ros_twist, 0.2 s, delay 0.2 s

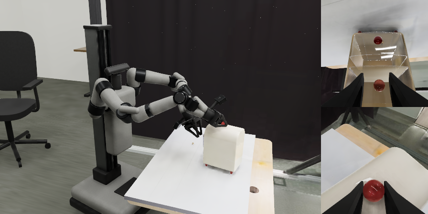R 712 7 228, 50 67 -55, 80 -60 0, 27. L 588 -4 142, 57 0 -82, -3 100 -1, 32. Base. Camera 1170 -1187 764, -53 77 -34, 82 57 0

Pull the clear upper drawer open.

right_twist: {linear: {x: 0.000, y: 0.000, z: 0.000}, angular: {x: 0.00, y: 0.00, z: 0.00}}
right_gripper: {position: 0.021}
left_twist: {linear: {x: 0.075, y: 0.043, z: -0.001}, angular: {x: 0.06, y: 0.03, z: 0.09}}
left_gripper: {position: 0.034}
cmd_vel: {linear: {x: 0.000, y: 0.000}, angular: {z: 0.00}}
